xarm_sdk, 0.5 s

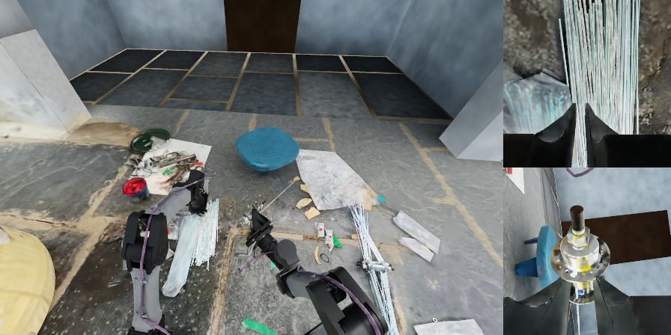R 357 -43 225, 70 70 14, -8 -11 99, 22. L 463 196 50, 35 -3 -94, -4 -100 2, 8. Camera -44 -53 876, 70 2 -71, 3 -100 0
right.set_servo_cartesian([357.2, -43.3, 224.7, 82.2, -1.4, 134.9])
right.set_gripper_position(214)
left.set_servo_cartesian([462.9, 195.6, 49.7, 179.0, -20.5, -2.2])
left.set_gripper_position(82)

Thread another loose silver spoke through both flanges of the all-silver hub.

right.set_servo_cartesian([357.1, -44.6, 219.8, 83.0, -1.7, 134.9])
right.set_gripper_position(0)
left.set_servo_cartesian([459.3, 202.9, 38.4, 180.0, -19.0, -1.0])
left.set_gripper_position(78)
